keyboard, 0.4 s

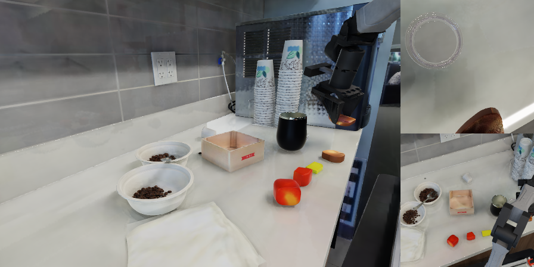R 425 183 668, -3 95 32, 90 -11 43, 54. Camera 280, -1 31 95, 100 4 0

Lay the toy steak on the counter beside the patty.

> a2 f57 s3 k7 e2 j1 x6
